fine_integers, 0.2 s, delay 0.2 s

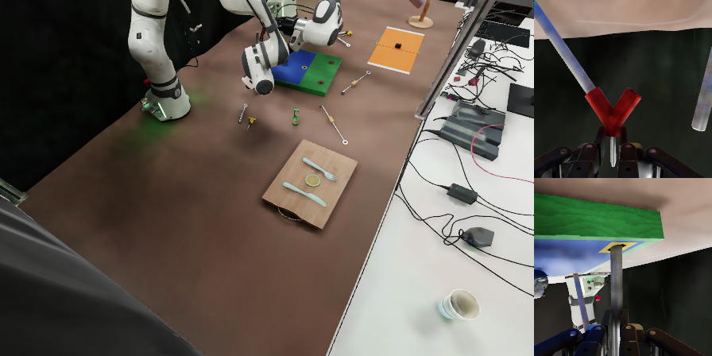R 184 -109 105, -61 76 -21, -79 -59 13, 12. L 175 5 215, -99 8 -9, -8 -100 5, 17. Camera 880 -1118 845, -31 47 -83, 85 52 -2
18354,-10923,10474,-18569,10558,16005,1176,17451,457,21542,-23009,1504,21134,1738

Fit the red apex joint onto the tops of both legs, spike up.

18068,-9190,9959,-20138,12491,15022,0,17157,2073,22467,-23536,2369,21235,0
